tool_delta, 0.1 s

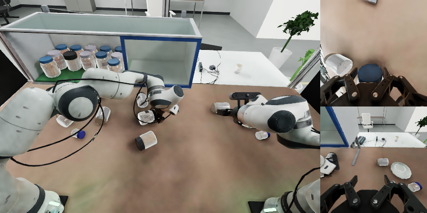R 372 562 543, 2 66 75, 100 -4 1, 88. L -22 789 703, -38 88 29, 37 43 -82, 87. Camera 822, 2 71 71, 100 -3 0

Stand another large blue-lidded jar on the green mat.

R500500500 L500501501500500500498
